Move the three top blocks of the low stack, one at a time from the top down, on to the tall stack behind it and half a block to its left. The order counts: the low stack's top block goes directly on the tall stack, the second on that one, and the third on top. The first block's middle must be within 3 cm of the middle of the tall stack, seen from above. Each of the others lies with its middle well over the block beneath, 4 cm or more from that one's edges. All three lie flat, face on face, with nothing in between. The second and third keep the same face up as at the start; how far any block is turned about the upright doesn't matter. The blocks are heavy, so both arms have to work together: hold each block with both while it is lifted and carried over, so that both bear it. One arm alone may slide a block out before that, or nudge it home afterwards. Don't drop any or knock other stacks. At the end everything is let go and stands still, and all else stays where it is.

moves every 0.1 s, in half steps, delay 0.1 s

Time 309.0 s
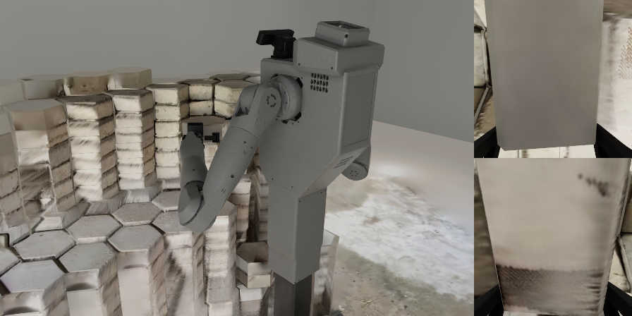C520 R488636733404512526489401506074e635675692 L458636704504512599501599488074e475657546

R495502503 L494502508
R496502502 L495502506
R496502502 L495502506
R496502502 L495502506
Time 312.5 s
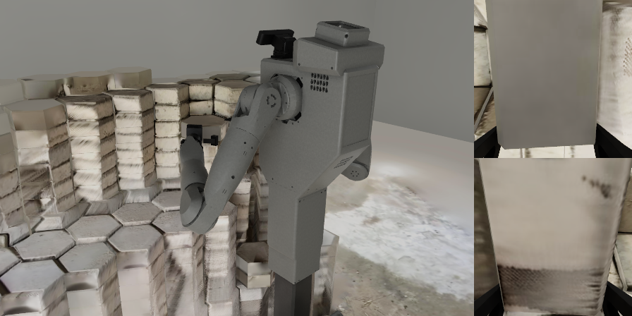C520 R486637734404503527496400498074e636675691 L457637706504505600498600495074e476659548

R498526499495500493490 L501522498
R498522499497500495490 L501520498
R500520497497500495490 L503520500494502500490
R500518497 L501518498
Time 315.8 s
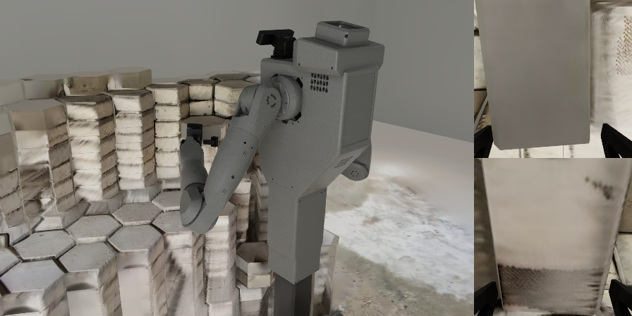C520 R486637735404503527496400497089e636675691 L457638706505506600495600494089e476659547

L500492500
L500494500
L500496500
hold
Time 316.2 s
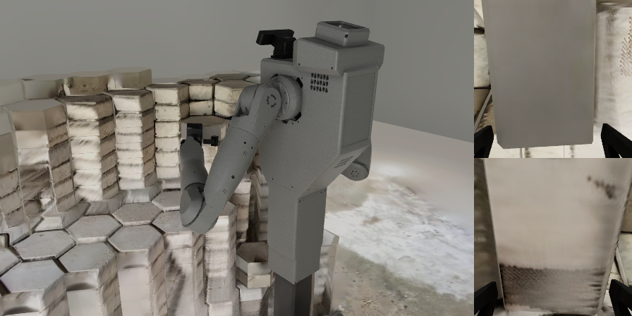C520 R486638735404504527496400498089e636675691 L457638706504505600497600495089e476659547

hold
hold
R515500497 L499498483
R529500493 L497500469
R539502488 L501504462
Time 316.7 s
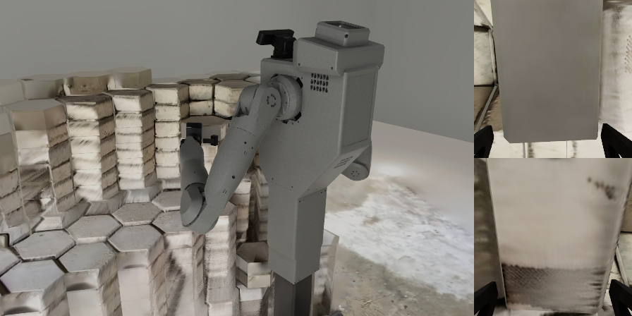C520 R488638734404504527495400498089e638675691 L456636704504504600497600496089e477658546

R539504488 L505512460
R552506481 L507510451
R566506477 L505512441497502497500
R576510472 L509516437
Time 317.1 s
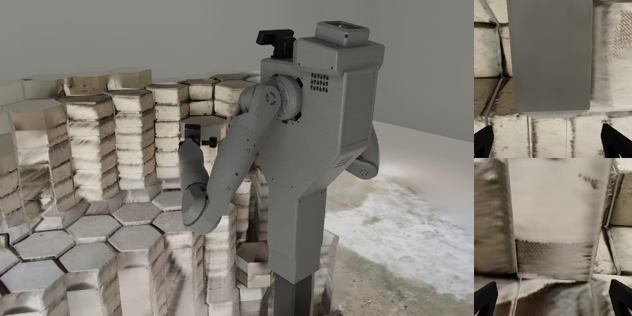C520 R497638732404504527496400498089e647672688 L456636695503504600497600496089e479653537

R549512479 L509518458497500497500
R545526478 L521532463496500489493
R548532477498498499500 L530544458495498481493
R560550472497498495500 L532546449495496478495
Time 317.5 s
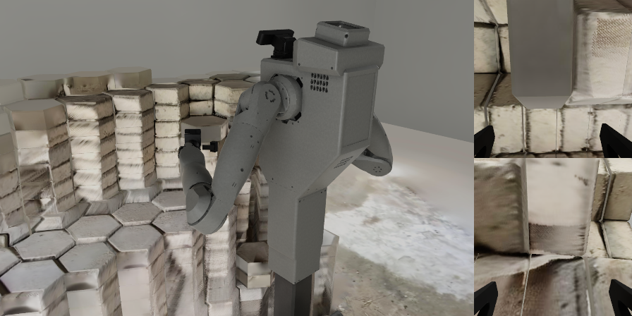C520 R507639729404503528496400498089e660666683 L457639687503505600501600495084e485648528

R555558468498498493500 L541562454492498472491
R549556470498498496500 L543560461493496471491
R540556474 L540556465493496474494
R541556477500498494500 L541554467495496472492
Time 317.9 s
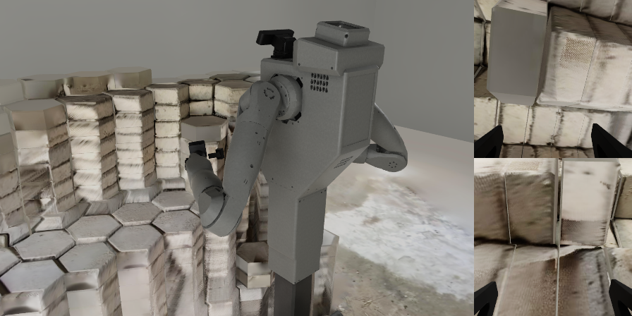C520 R517649724404505527494400500089e672658676 L464649678502508600519598491073e496645520

R544558479500498494500 L541560467495496472492
R541556477500498494500 L540556468495496475495
R539562478498498493500 L539558470495496472493
R538566482497498495500 L539562470493496471493e564494486
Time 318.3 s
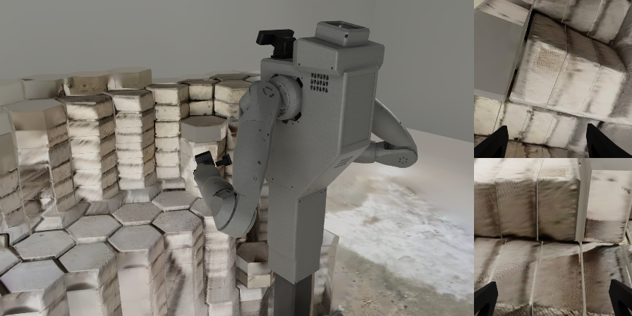C520 R524659720404508526492400500089e680651672 L472659673501511599536593490063e506643516

R534560487 L535556474493496474500e559498489
R532566490500498494500e523474504 L535554477493494474500
R529568493e519478511 L537556481495496472500
R528566498500498494500 L534556481493496474500
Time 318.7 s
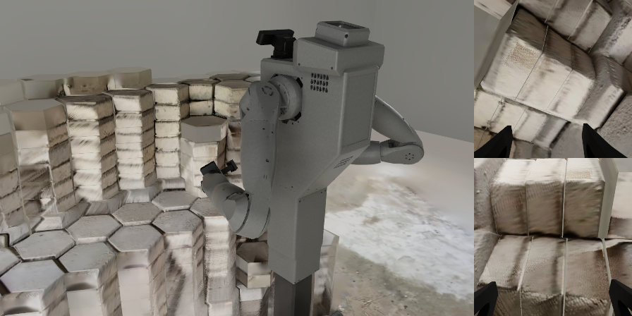C520 R531670718404510525490401501089e685647670 L479669668500513599553584489057e516642514

R529570496500498494500 L534556481493496474491
R529568493498498496500 L537556481493496474491
R525564492 L534556481493496474495
R528568495500498494500e508490515 L534556481493496474496
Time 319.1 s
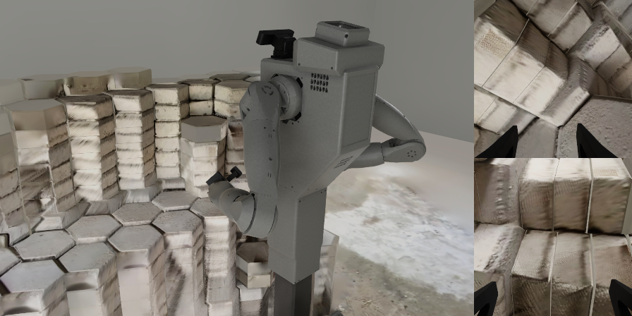C520 R536683719404513525487401501089e687644671 L485679665500517599568572487048e521641513

R528568495e507490519 L535556483493496474500
R527566499500498494500 L535552483493498474500
R526566501 L534554484493498474494
R524566499500498497500 L534556487495496475494
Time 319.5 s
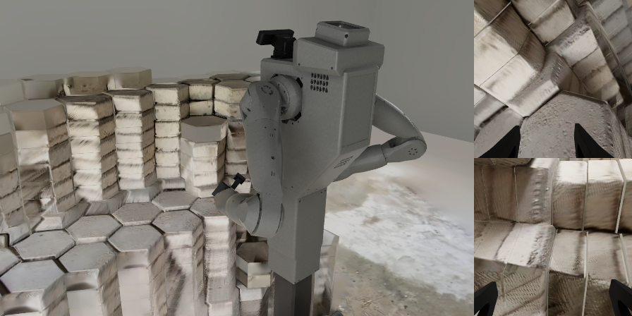C520 R542697718404516524484401503089e688643673 L492689662501521598580558487043e526640512

R522566495498498496500e497504513 L535558490495496475500
R521572497500498494500e493506515 L535558498495498475493e494510508
R518570497501498496500 L530558507495500478493e481516510
R517570501501498496500 L529562512494500479500
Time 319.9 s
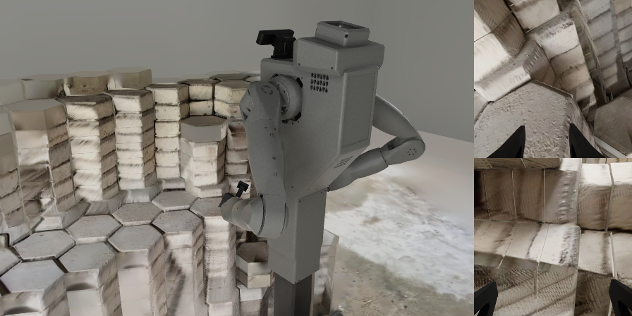C520 R546710716404519522481402503089e687644674 L500700660503524597590541487034e529641513

R509546502 L507538511496500489500
R507546498498500499500 L515540513497500487492e484520516
R509558492498498499500 L526550516497500482492e482524519
R512572492498498496500e481522505 L529564519494500479495
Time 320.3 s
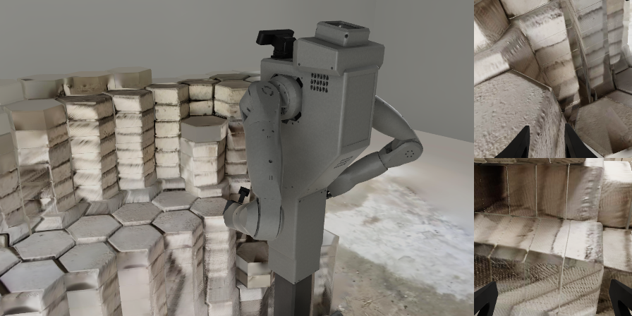C520 R549720717405521522479402503089e685646674 L504709662505526596594530487026e527645516

R508552496e486514507 L510542513496500489500
R506544502 L513540516497500487493
R509554502500500500500 L521550518497500485493e487526525
R511574499498500496500 L526564519495500481495e487532531
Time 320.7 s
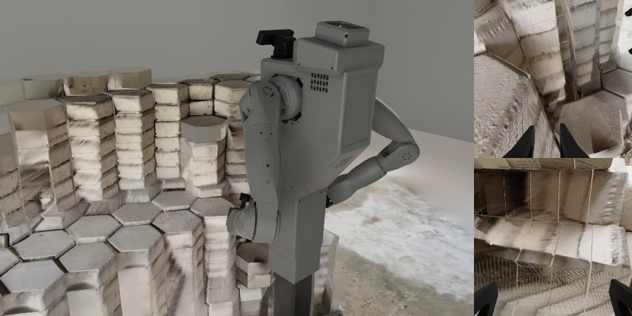C520 R552732716405524521477403504089e682649674 L508718664508529595597520486019e526649520

R505550494 L514542514496500489500
R501544493498498499500 L498546512500498494500
R503552497 L503560513501498493500
R504566501501498498500 L508578515498498490500e498536540
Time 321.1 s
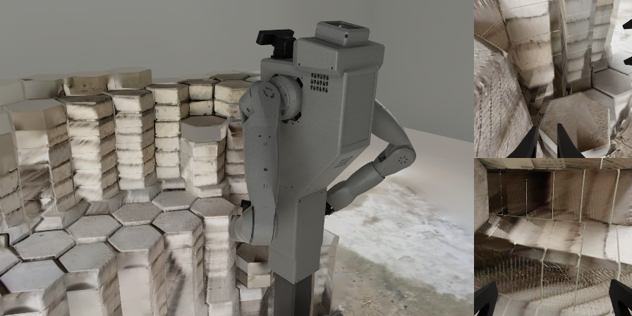C520 R554743715406526520474404504089e678653674 L511728666509530595598511487017e525654524

R503546500 L505550512498500493500e492524528
R498540496 L498546512
R500546497499500502500 L489558509501498498500
R501562498 L492580509
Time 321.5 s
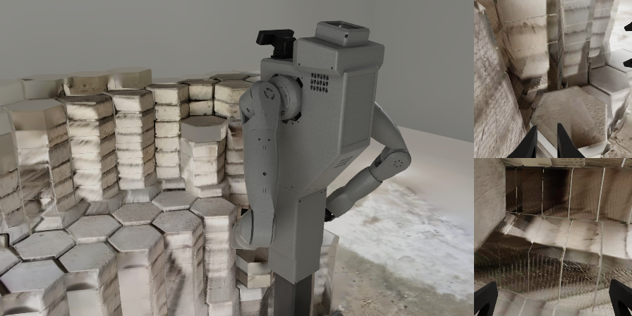C520 R556753716406527520473404504089e673658673 L511740668510530595599507487017e525659530

R500540497498500499500 L502550510
R497538497 L501548511501500498500
R497544497 L498558512501498498500
R500560500498498499500 L494582508
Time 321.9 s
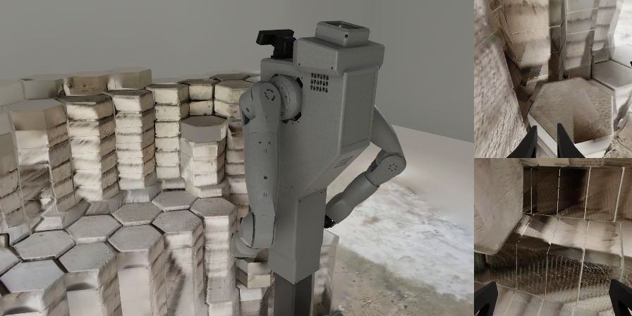C520 R557761715406528520472404504089e669661673 L511749669509530595599506489017e526663536

R495540496 L499550510
R497538497 L501548511500500497500
R500546497 L500558513
R500560500500500497500 L495580509500498497500
